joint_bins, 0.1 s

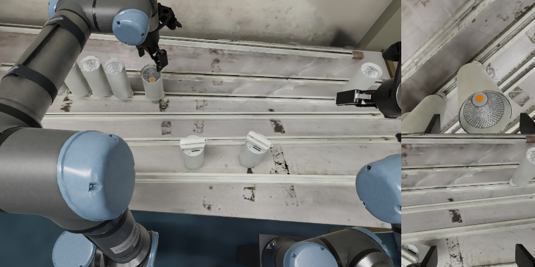R joints -73 -53 -112 -78 81 16, 370 -374 413, 47 -3 -88, -2 -100 2, 88. L joints -90 -105 -84 -80 95 39, 600 195 243, 1 9 -100, -63 -77 -7, 88. Camera 35 -9 892, 42 2 -91, 7 -100 2

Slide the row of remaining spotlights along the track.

128 128 128 128 128 128 255 128 132 119 139 128 129 255
